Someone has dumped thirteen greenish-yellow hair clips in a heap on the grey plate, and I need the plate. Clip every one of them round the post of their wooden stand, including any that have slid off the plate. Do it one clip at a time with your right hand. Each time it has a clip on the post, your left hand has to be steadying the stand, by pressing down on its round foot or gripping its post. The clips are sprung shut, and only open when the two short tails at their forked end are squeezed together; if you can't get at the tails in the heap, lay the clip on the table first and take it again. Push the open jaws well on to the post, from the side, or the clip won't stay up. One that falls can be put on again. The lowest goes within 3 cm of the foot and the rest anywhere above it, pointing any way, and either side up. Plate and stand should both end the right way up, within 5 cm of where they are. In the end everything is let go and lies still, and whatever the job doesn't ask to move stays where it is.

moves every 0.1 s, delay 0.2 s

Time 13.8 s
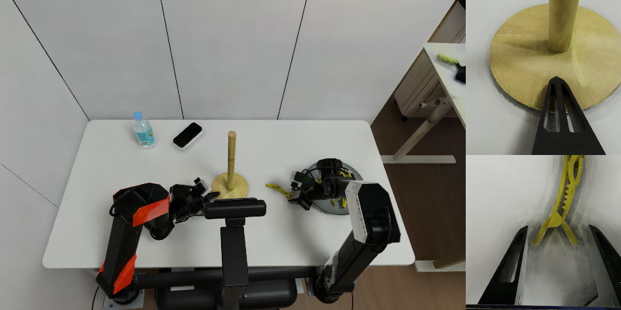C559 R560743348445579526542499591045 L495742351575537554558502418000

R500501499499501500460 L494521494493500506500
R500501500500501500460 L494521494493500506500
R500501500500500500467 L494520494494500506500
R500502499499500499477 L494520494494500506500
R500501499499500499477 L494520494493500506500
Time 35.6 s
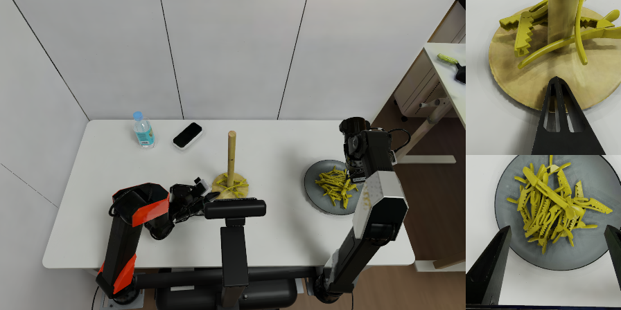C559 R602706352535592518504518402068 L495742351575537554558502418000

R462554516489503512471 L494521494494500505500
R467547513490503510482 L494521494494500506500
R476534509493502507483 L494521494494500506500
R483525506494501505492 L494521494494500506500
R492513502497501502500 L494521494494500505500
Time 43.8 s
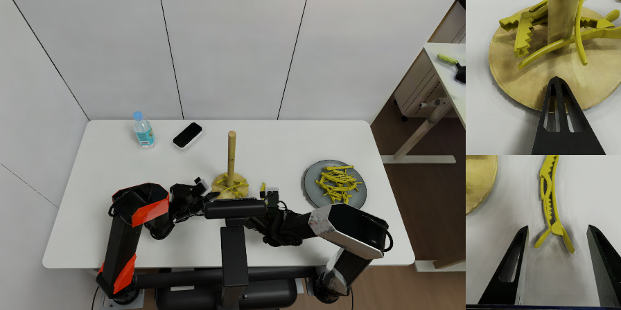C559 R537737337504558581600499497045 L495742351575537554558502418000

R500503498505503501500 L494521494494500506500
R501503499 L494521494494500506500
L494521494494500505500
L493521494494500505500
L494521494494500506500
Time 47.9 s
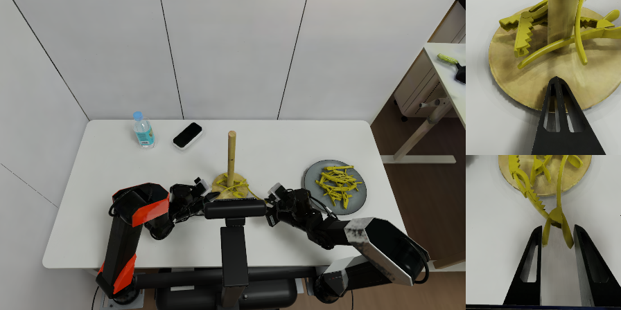C559 R532729336434555551565508576023 L495742351575537554558502418000

R490500521 L494522494493500506500
R491498512 L494522494493500506500
R496495507503501501490 L494522494493500506500
R500494505503501501490 L494522494494500506500
R500493505503502501490 L494521494494500506500
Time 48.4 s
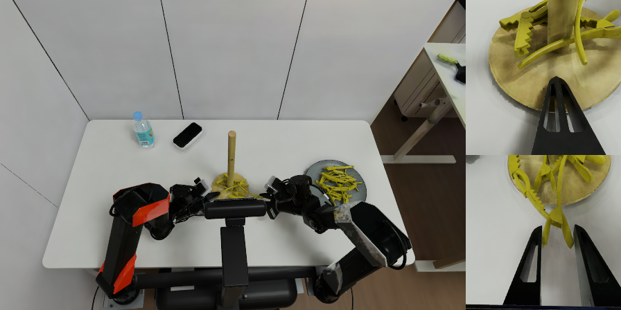C559 R529731340428556541555510583023 L495742351576537554558502418000

R500493505503502501490 L494521494493500506500
R500493505503501501490 L494521494493500506500
R500494504 L494521494493500506500
R500496503 L494521494494500506500
R500498502 L494521494494500506500
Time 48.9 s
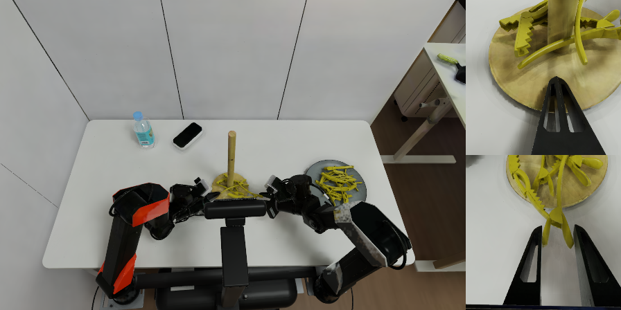C559 R529730341428555543556509583023 L495742351575537554558502418000

L493521494494500506500
L493521494494500506500
L493520494494500506500
R491501509502500500490 L494520494494500506500
R482502518505500499490 L494520494493500506500
R476503520503500498490 L493520494494500506500
R475504518 L493520494494500505500
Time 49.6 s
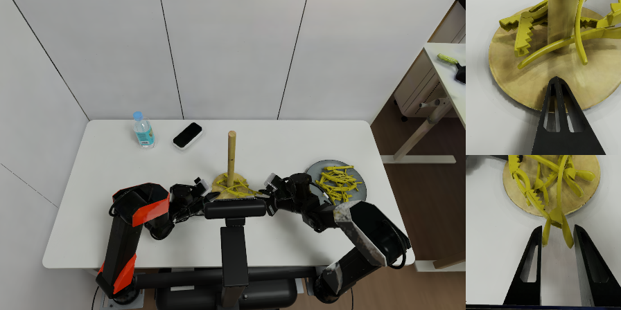C559 R527729344428553546557506582023 L495742351575537554558502418000

R478502515 L494520494494500505500
R482503510 L494520494494500505500
R490503504 L494521494494500506500
R496503501 L494521494494500506500
R499503499499500500526 L494521494494500505500
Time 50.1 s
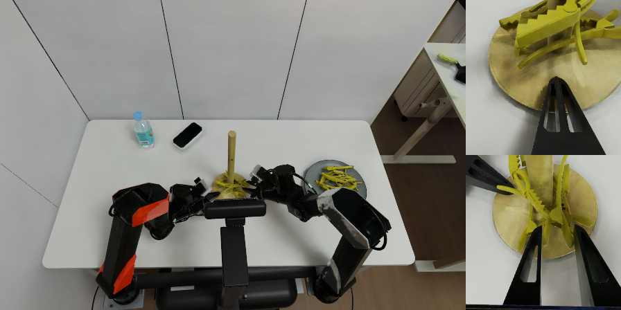C559 R517729352429552547556503583023 L495742351575537554558502418000

R500503499499500500526 L494521494494500505500
R500503499499500500522 L494522494494500506500
R500503499499500499505 L494521494494500506500
R500502499 L494521494493500506500
R500502499 L493522494493500506500
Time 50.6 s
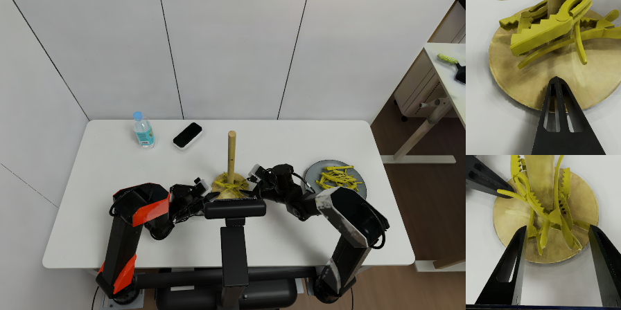C559 R517729352429552547556503583048 L495742351576537554558502418000

L493522494493500506500
L494521494494500506500
L494522494494500506500
L494522494493500506500
L494522494493500506500
L494521494494500506500
L494521494494500506500
L493521494493500506500
L493521494493500506500
R510490496 L494521494494500506500
R520480491 L494520494494500505500
R529467489 L494520494494500505500
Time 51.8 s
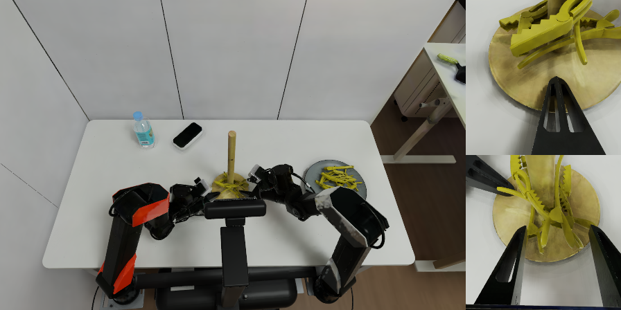C559 R518730351430555545556504582048 L495742351575537554558502418000

R533463489 L494521494494500506500
R536462489 L494521494494500506500
R536462490 L494521494493500506500
R544471506502501496500 L493521494494500506500
R551481522501502490500 L494521494494500506500
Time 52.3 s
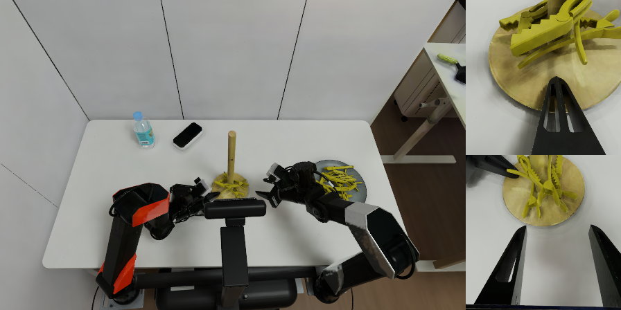C559 R533716344429555544556505583048 L495742351576537554558502418000

R560492534499504488510 L494521494494500505500
R562497536498503488510 L494521494494500505500
R566498531497504491511 L493521494494500506500
R568496525497504493506 L494521494493500506500
R571492517497505496509 L494521494493500506500
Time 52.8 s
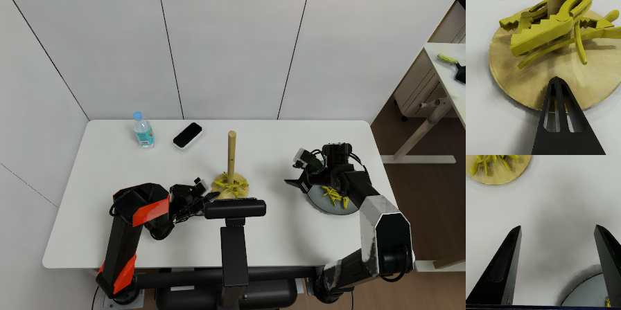C559 R559711356440567543554494584060 L495742351576537554558502418000

R572490512498505498507 L494521494494500506500
R571488504500505500509 L494521494494500506500
R570486499502506501506 L494521494493500506500
R561486494502507502507 L493521494493500506500
R553487492503507502505 L493520494494500506500
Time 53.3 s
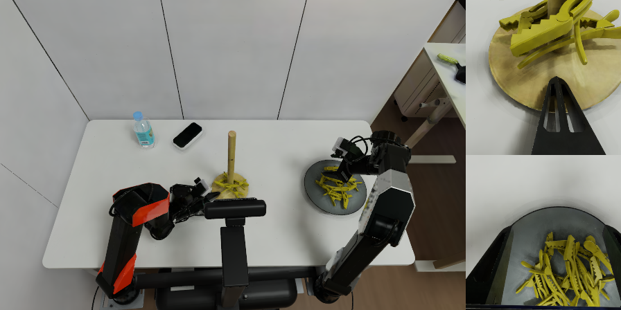C559 R591707359445570544557493582073 L495742351576537554558502418000

R538489493503505502500 L494520494494500505500
R528492494503504502500 L494520494494500505500
R515495497502502501500 L494520494494500506500
R507498499 L494520494494500506500
R501499501 L494521494493500506500
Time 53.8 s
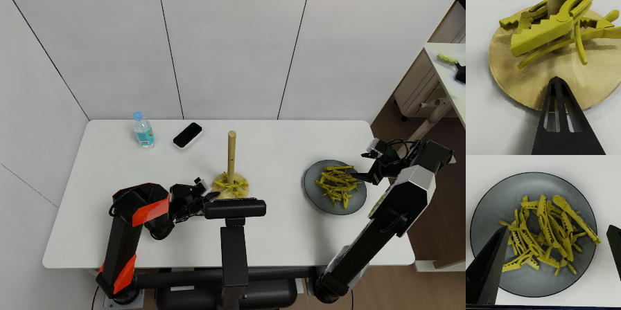C559 R607703356446567550562492578078 L495742351576537554558502418000

R500499500 L493520494494500506500
L493520494494500505500
L494520494494500505500
L494521494494500505500
L494521494494500506500
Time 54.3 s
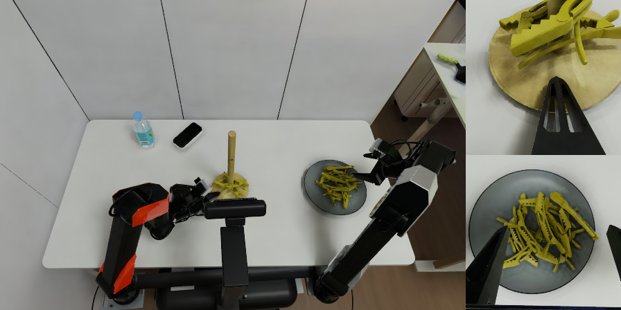C559 R608703356446567551562492578078 L495742351575537554558502418000

R496512503493498495488 L494521494494500506500
R492525505486495490488 L494521494493500506500
R483539509479490486471 L494521494493500506500
R480549511474488483477 L494521494494500506500
R480546512475488484472 L494521494494500506500
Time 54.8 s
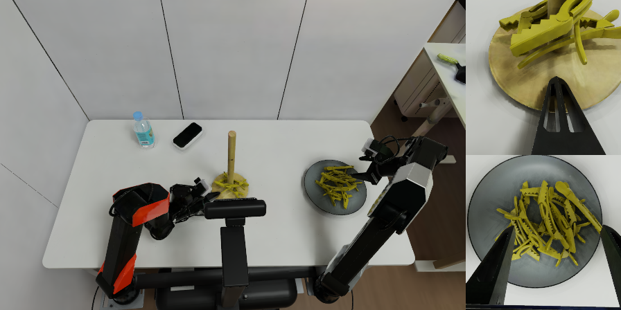C559 R607709357452578539559496581063 L495742351576537554558502418000

R481540511479489486483 L494521494494500505500
R486529508484492490484 L493521494494500505500
R489521505488494494491 L493521494494500506500
R495510503494498497495 L494521494493500506500
R498503501 L494521494493500506500
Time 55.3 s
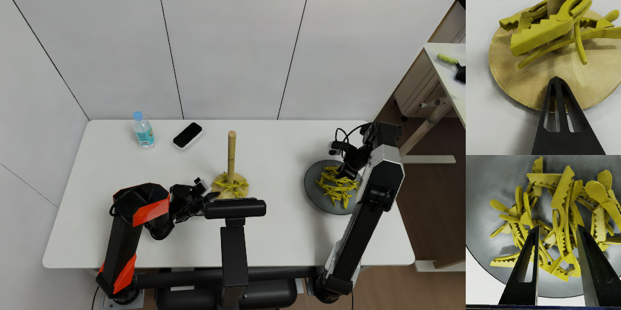C559 R599729361471596500545514588024 L495742351576536554558502418000

L494521494493500506500
L494521494494500506500
L494521494494500506500
L494520494494500506500
L494520494493500506500
L493520494493500506500
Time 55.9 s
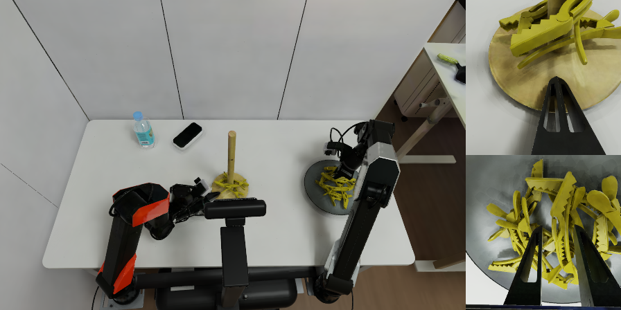C559 R599730361471596498545516588023 L495742351576537554558502418000

L493520494494500505500
L494520494494500505500
L494520494494500505500
L494521494494500506500
L494521494494500506500
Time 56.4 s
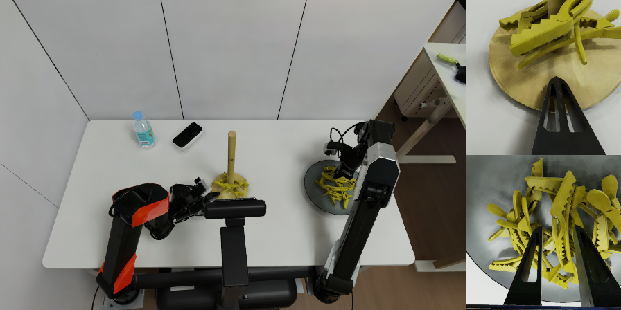C559 R599730361471596498545516588023 L495742351575537554558502418000

R500507499 L494521494494500505500
R500514498501500500500 L494521494494500505500
R500516497 L494522494494500506500
R500514498 L494522494493500506500
R500508499 L494521494493500506500
R500504500 L494521494494500506500
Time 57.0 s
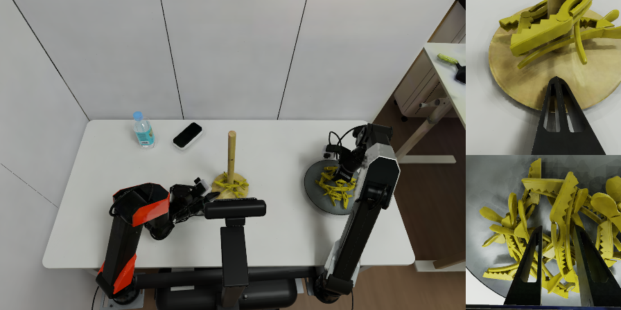C559 R599734361472596499546515588023 L495742351576537554558502418000

R500502500500500500477 L494521494494500506500
R500501500500500500477 L494521494493500506500
R500501500500500500485 L493521494493500506500
R500501500500500500485 L493521494494500506500
R500501500500500500485 L494521494494500506500
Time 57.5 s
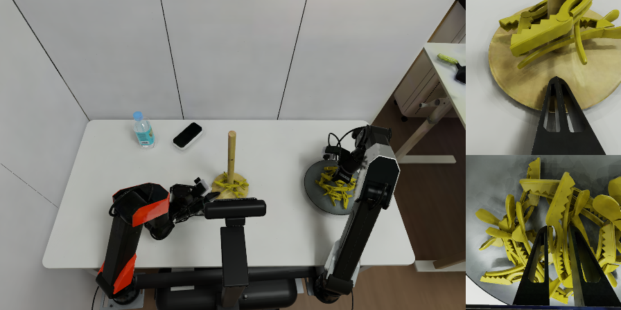C559 R599735361472596498546515588015 L495742351575537554558502418000

L494520494494500505500
L494520494494500505500
L494520494494500506500
L494521494494500506500
L494521494494500506500
L493521494494500506500
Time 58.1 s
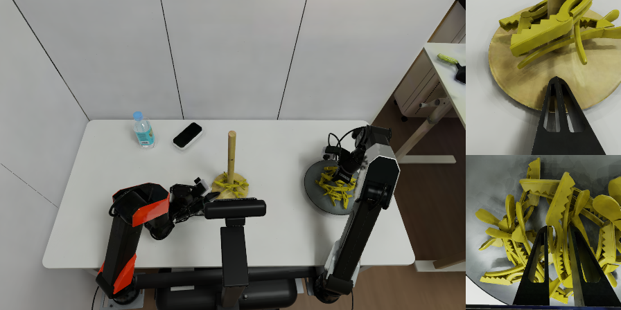C559 R599735361472596499546515588015 L495742351576537554558502418000

L493521494494500506500
L493521494493500506500
R500486500 L494521494494500506500
R500472500 L494521494494500505500
R492466501506500499490 L494521494494500505500
R484468502511500498490 L494521494494500506500
R460484498511499498490 L494521494493500506500
R441500497510499498490 L494521494493500506500
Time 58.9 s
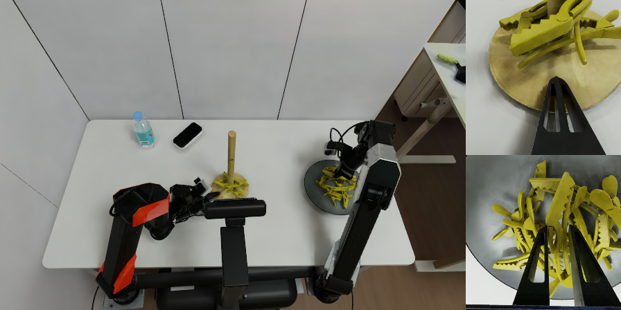C559 R596725361473596504546510588015 L495742351576537554558502418000

R430511493508498499490 L493521494494500506500
R431512492508497499490 L494521494494500506500
R432512491507497499490 L494521494493500506500
R431512492508497499490 L494521494493500506500
R434513493507497499490 L493521494494500506500
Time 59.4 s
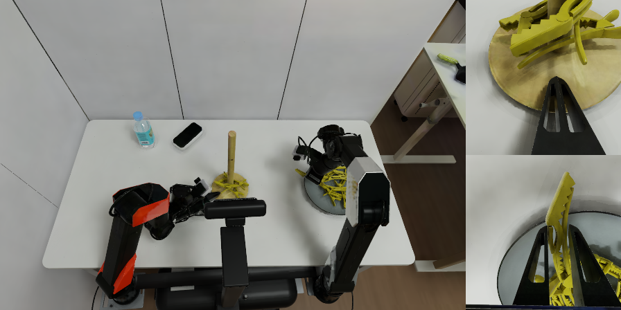C559 R567728360476595519549495587015 L495742351576537554558502418000

R437513493507497499490 L494520494494500506500
R456521495504497499490 L494520494494500505500
R473529495502497500490 L494520494494500505500
R492530497 L493520494494500506500
R498525498 L494520494494500506500
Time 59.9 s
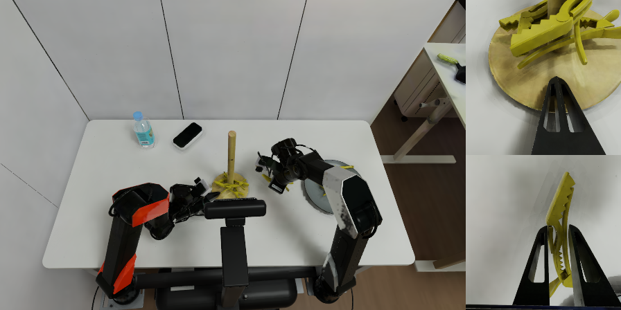C559 R542736358476593529547485587015 L495742351575537554558502418000

R501513499499500500531 L494521494494500505500
R501505499499500500531 L494521494494500506500
R500500500500500500525 L493521494494500506500
R500500501500500500507 L493521494493500506500
L493521494493500506500
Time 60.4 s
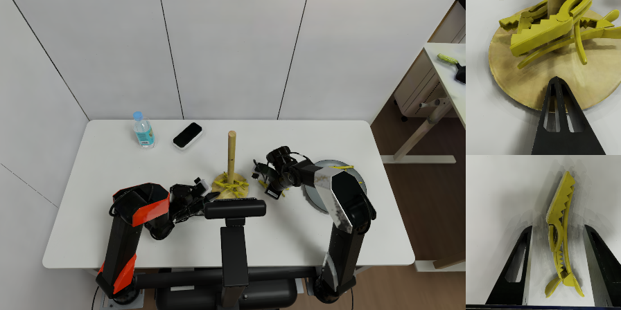C559 R542743357476593528546486587041 L495742351576537554558502418000

L494521494493500506500
L494521494494500506500
L494520494494500505500
L494521494494500505500
L494521494494500506500
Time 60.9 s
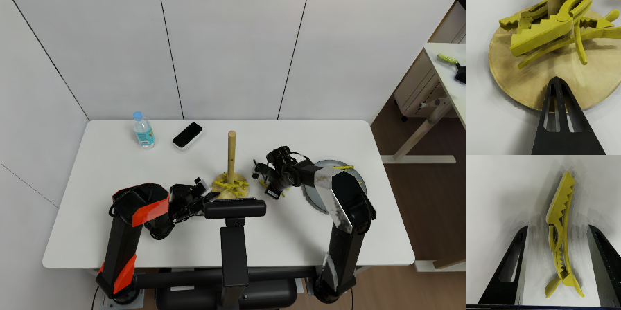C559 R542743357476593528547486587045 L495742351575537554558502418000

L494521494494500506500
L494521494493500506500
L494521494493500506500
L494521494494500506500
L494520494494500506500
L493520494494500505500
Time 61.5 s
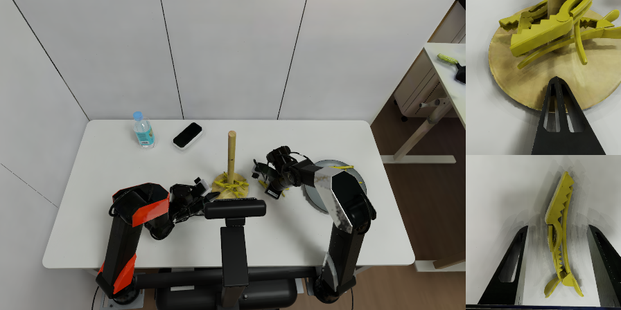C559 R542743357476593528547486587045 L495742351575537554558502418000

R504487498501500503500 L493520494494500505500
R508474497501500505500 L494520494494500506500
R523481493503502516500 L494521494494500506500
R534495488504503525500 L494521494493500506500
R539508485501505520500 L494521494493500506500
R530509488500504514500 L494521494494500506500
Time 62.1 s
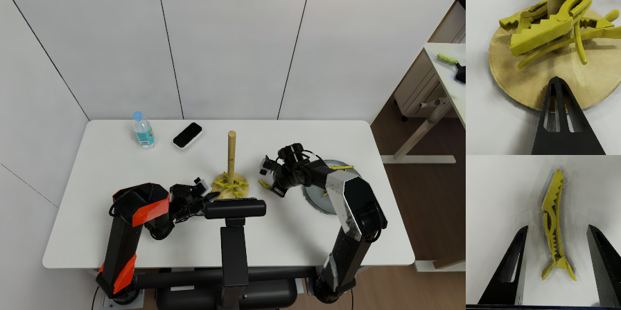C559 R547736355456585530548494587045 L495742351576537554558502418000

R514505494500502507500 L494521494494500506500
R508504497 L494520494494500505500
L493520494494500505500
L493521494494500506500
L494521494494500506500
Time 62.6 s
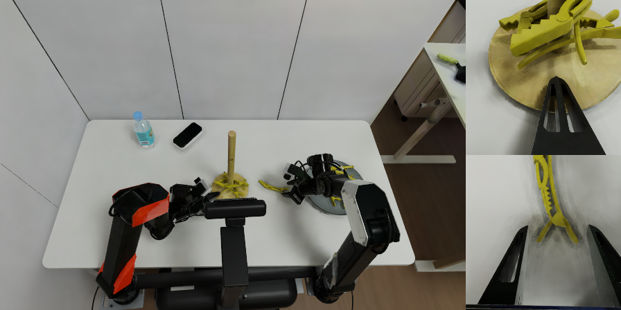C559 R555739353447579532552500585045 L495742351576537554558502418000

L494521494494500506500
L494521494494500506500
L494522494493500506500
L493522494494500506500
R500506499 L493522494494500506500
R500513499501500501500 L494522494493500506500
R500516498 L494522494493500506500
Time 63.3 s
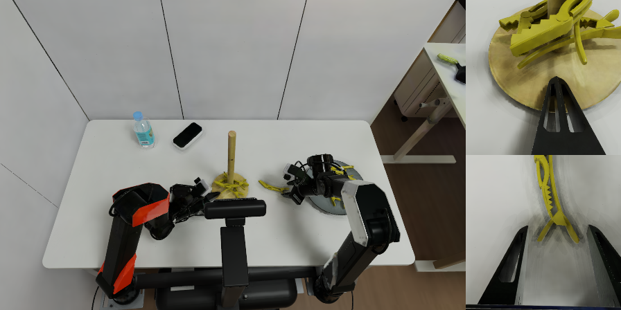C559 R555739352447579532552500585045 L495742351576537554558502418000

R500516498 L494522494494500506500
R500509499 L494522494494500506500
R500504499 L494522494493500506500
R500501500500500501460 L493522494493500506500
R499501500500500501460 L493522494494500506500
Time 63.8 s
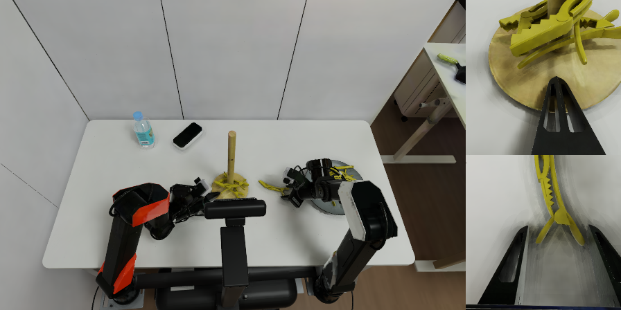C559 R555744352447578533552500585045 L495742351576537554558502418000

R500501499500500500467 L494521494494500506500
R500501499499500500477 L494521494493500506500
R499501499499500500477 L494521494493500506500
R499501499499500500477 L494521494494500506500
L494521494494500506500
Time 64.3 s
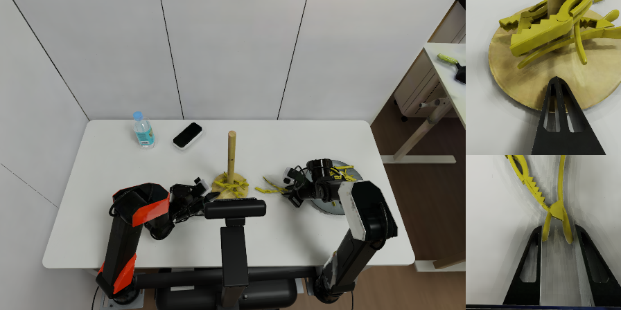C559 R555744352446578534552499585024 L495742351575537554558502418000

L493521494494500505500
L493521494494500505500
L494521494494500506500
L494521494493500506500
L494521494493500506500
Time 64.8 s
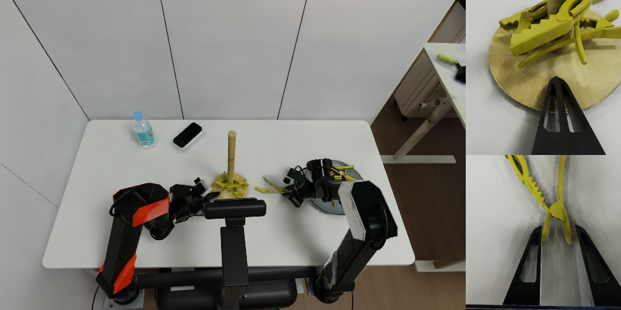C559 R555744352446578533552499585023 L495742351576537554558502418000

L494521494494500506500
L494521494494500506500
R500487500 L494521494493500506500
R500474500 L494521494493500506500
R500460502 L494521494494500506500
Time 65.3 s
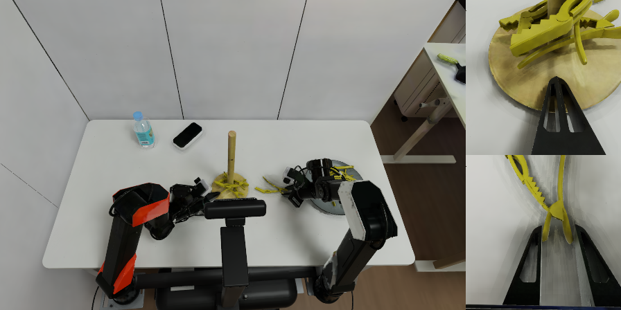C559 R555744351447579531552502585023 L495742351576537554558502418000

R500450506505500500490 L494521494494500505500
R490453499505501500490 L493521494494500505500
R479458491504502501490 L493521494494500506500
R462473478502501501490 L494521494493500506500
R453485472502502501490 L494521494493500506500
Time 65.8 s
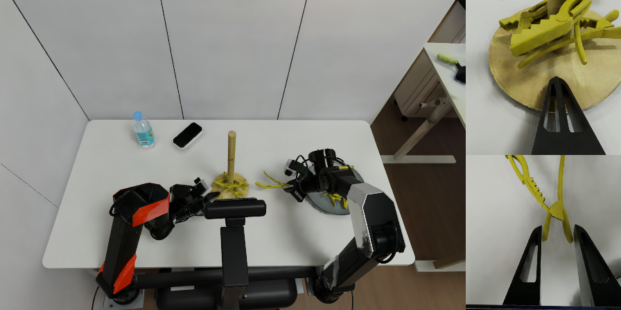C559 R551727349448579531554503584023 L495742351576537554558502418000

R452494475 L494521494494500506500
R457497483502499501490 L494521494494500506500
R469498497 L494521494493500506500
R477500506 L493521494494500506500
R489497510502500502490 L493521494494500506500
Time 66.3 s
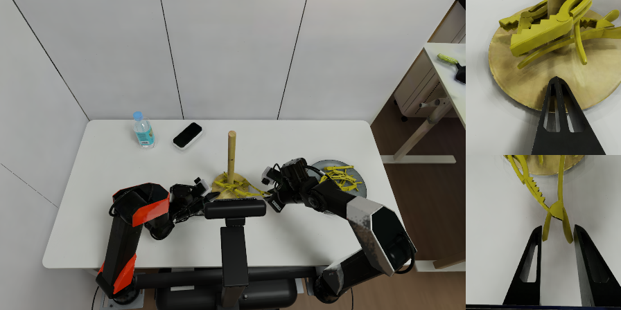C559 R532725338449580531556503583023 L495742351576537554558502418000

R495495507502500502490 L494521494494500505500
R499494505503501502490 L494521494494500505500
R499494504503501502490 L494521494493500506500
R499494503 L494521494493500506500
R500495502 L494521494494500506500
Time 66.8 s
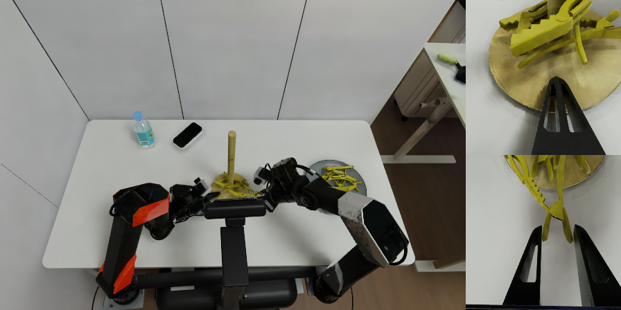C559 R530726341449580531556503583023 L495742351576537554558502418000

R500496502 L494521494494500506500
R500498502 L494521494494500506500
L493521494494500506500
L493521494494500506500
R491499509498500497490 L493521494494500506500
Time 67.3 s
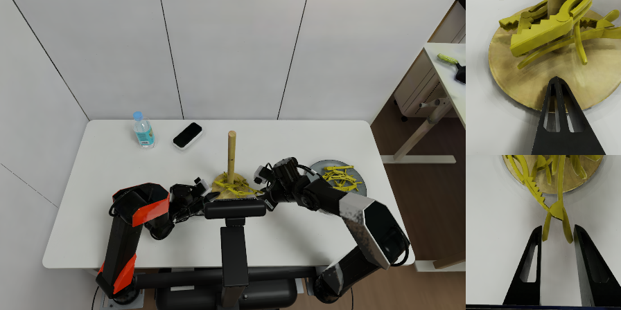C559 R529724341448579533556503583023 L495742351576537554558502418000

R483498517497500494490 L494521494494500505500
R476499522498499496490 L494521494494500505500
R475500521 L494521494493500506500
R479501516 L494521494493500506500
R482501511 L494521494493500506500
R490501505 L494521494494500506500
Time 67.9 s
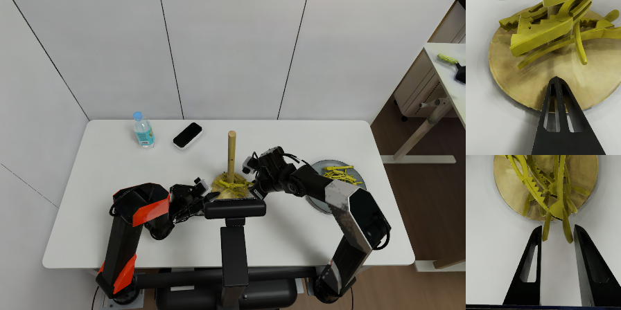C559 R521723350451581531557502582023 L495742351576537554558502418000

R496501502 L494521494494500506500
R499501500499500499526 L494521494494500506500
R500500500500500499526 L493521494493500506500
R499500500500500500521 L493521494493500506500
R499501499500499500505 L494521494494500506500
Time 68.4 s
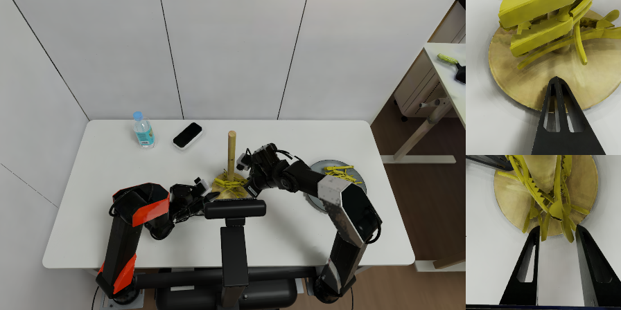C559 R518723351452582531557502582044 L495742351576537554558502418000

L494521493494500505500
L494521494494500505500
L493521494494500506500
L494521494493500506500
L494521494493500506500
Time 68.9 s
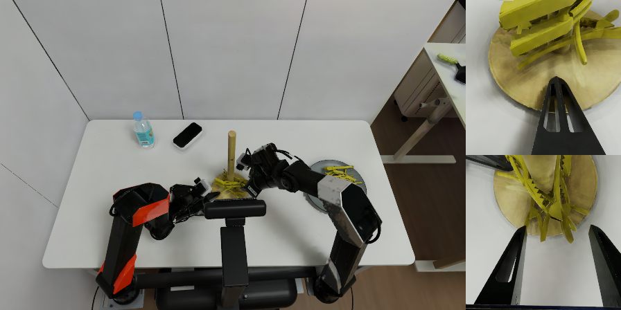C559 R518723351452582531556502583048 L495742351576537554558502418000

L494521494494500506500
L494521494494500506500
L493521494493500506500
L493521494493500506500
L494521494494500506500
L494520493494500505500
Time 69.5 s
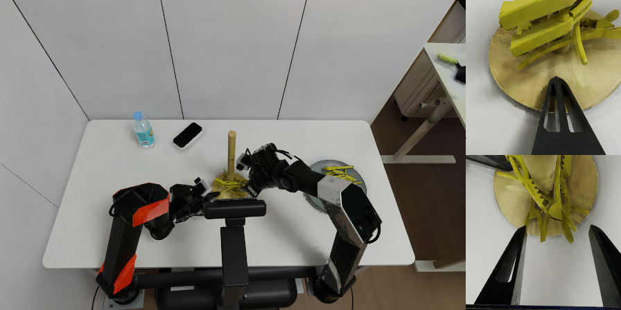C559 R518724351452582531556502583048 L495742351576537554558502418000

R513492496500503500500 L494520494494500505500
R526485491500505500500 L493521494494500506500
R544481493499523503500 L494521494494500506500
R553483497499539505500 L494521494493500506500
R557487498500545505508 L494521494493500506500
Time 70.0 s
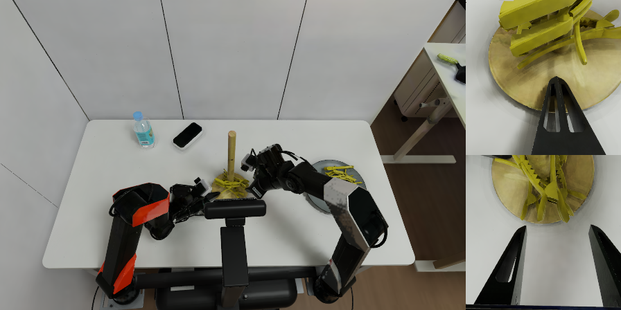C559 R524721349454582533562503578048 L495742351576537554558502418000

R555488498500545505508 L493521494494500506500
R554488498499545505509 L494521494494500506500
R555489497498545505505 L494521494494500505500
R555489498499546505507 L494521494494500505500
R555488498499546504500 L493521494494500506500
